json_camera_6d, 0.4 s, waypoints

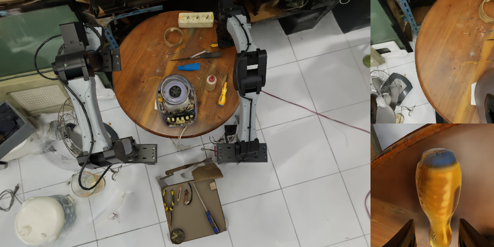R 167 -360 1171, -1 9 100, 10 99 -9, 40. L -269 -211 855, 0 -30 95, 100 -1 -1, 98. Camera 1104, 0 -19 -98
{"right": {"position": [0.167, -0.360, 1.171], "rotation": [0.995, -0.101, 0.017, 0.103, 0.991, -0.085], "gripper": 0.040}, "left": {"position": [-0.269, -0.211, 0.855], "rotation": [-0.011, -0.954, -0.300, 1.000, -0.010, -0.006], "gripper": 0.098}}

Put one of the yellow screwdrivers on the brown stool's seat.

{"right": {"position": [0.165, -0.357, 1.178], "rotation": [0.994, -0.109, 0.020, 0.111, 0.990, -0.089], "gripper": 0.039}, "left": {"position": [-0.269, -0.211, 0.856], "rotation": [-0.008, -0.953, -0.302, 1.000, -0.007, -0.004], "gripper": 0.098}}
